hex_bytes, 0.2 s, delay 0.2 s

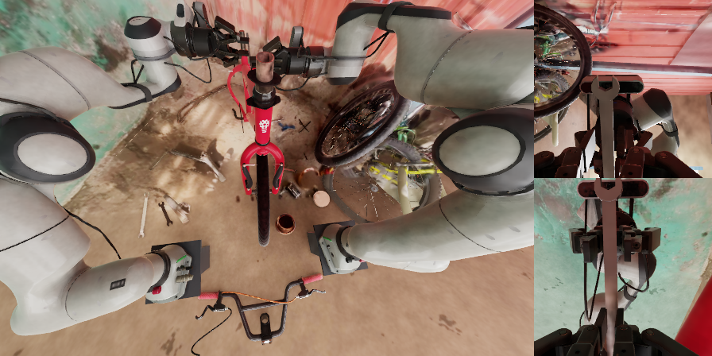R -25 353 518, -99 0 -12, 0 100 -1, 12. L -52 350 584, 100 -1 -5, -1 -100 2, 34. Camera 1106, 6 95 31, 100 -6 0

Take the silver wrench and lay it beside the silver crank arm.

8107EA80280A809801FEA7F88038038047F47FBFF3
